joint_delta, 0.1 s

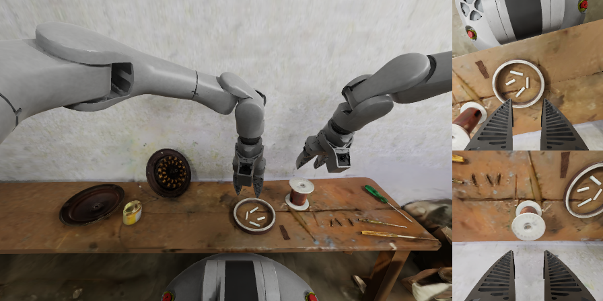R joints 66 -59 -147 -115 -37 25 41, 437 -261 196, 50 1 -86, -3 100 0, 58. L joints -36 15 115 -85 7 -32 -61, 366 -36 129, 17 -4 -98, 22 98 0, 59. Base. Camera -126 27 595, 86 2 -51, 1 -100 -2

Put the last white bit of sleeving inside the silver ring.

R500500500500500500500502 L485500504500489494501502 B500500500
